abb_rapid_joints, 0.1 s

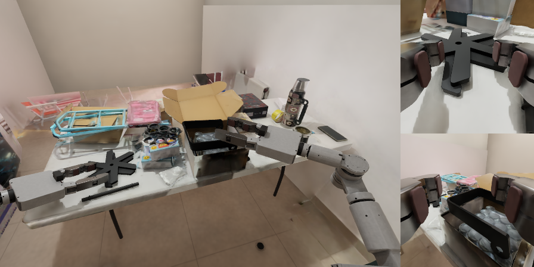R joints 135 -87 92 63 -100 64 -70, 723 -108 956, 52 85 -3, 85 -52 -3, 101. L joints 48 21 -11 -78 -16 -32 -51, 681 441 735, 72 -62 -31, -65 -76 0, 101. Torso joints 121. Base. Camera 55 -1 1364, 83 -1 -55, 0 -100 2
T_ROB_R: MoveAbsJ [135.3,-87.3,91.9,62.6,-100.5,63.9,-69.6], vmax, fine, tool0;
T_ROB_R: g_MoveTo 101.0;
T_ROB_L: MoveAbsJ [47.9,21.4,-11.3,-77.6,-16.0,-32.3,-51.0], vmax, fine, tool0;
T_ROB_L: g_MoveTo 101.0;
Set_torso [120.9];
Set_base [0.0,0.0,0.0];

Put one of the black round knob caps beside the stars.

T_ROB_R: g_MoveTo 100.9;
T_ROB_L: MoveAbsJ [47.9,17.6,-14.6,-78.9,-12.1,-34.7,-57.6], vmax, fine, tool0;
T_ROB_L: g_MoveTo 100.7;
Set_base [0.0,0.0,-0.1];
